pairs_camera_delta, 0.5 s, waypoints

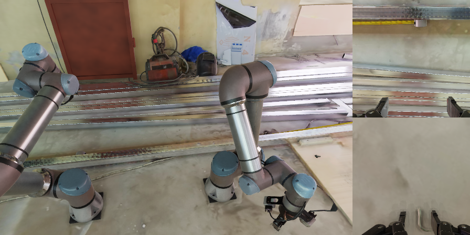R 460 476 977, 0 78 63, -81 36 -46, 41. L -540 -120 1089, -5 39 92, -99 10 -10, 88. Camera 1003, 0 -78 -62

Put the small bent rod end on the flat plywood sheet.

R: position x=-1 y=+6 z=+3 rotation rx=+0.1 ry=+0.5 rz=+0.5 grip=-1
